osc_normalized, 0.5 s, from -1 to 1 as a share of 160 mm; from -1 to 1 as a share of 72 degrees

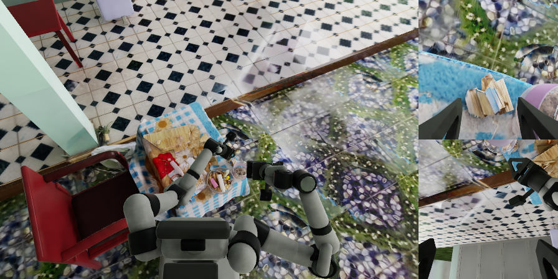R 278 -255 396, 58 -2 -82, 3 100 -1, 89. L 497 -175 78, 17 -55 -82, -70 -65 29, 49. Camera -99 -23 1267, 50 -2 -87, -1 -100 2

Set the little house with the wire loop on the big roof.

[0.000, 0.000, 0.000, 0.000, 0.000, 0.000, -0.98, 0.000, 0.008, -0.012, 0.001, 0.000, 0.007, -0.10]
